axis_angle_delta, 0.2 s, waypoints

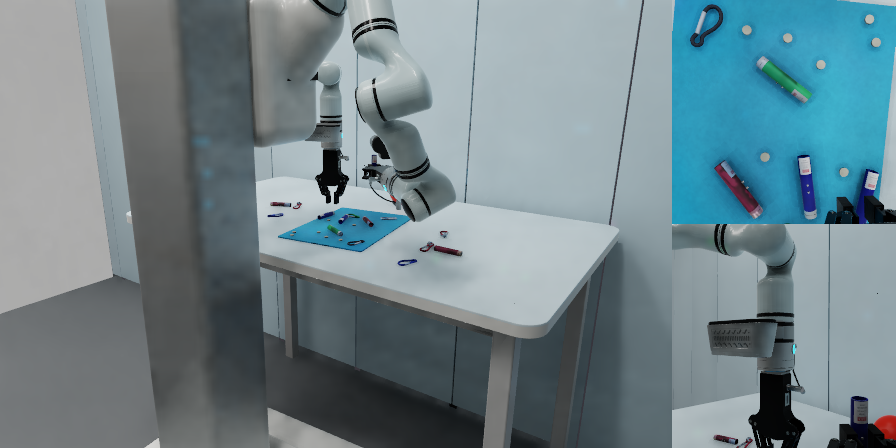R 258 -105 174, 66 75 0, 75 -66 0, 12. L 326 70 61, 0 0 -100, -23 97 0, 16. Camera -765 -737 390, 78 57 -28, 59 -81 -1

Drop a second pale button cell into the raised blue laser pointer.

right position: 0.0 0.0 0.0; rotation: -0.96 0.15 0.24 0.1; gripper: 0.0
left position: -0.4 0.2 -2.1; rotation: -0.36 0.85 0.38 0.4; gripper: 1.5
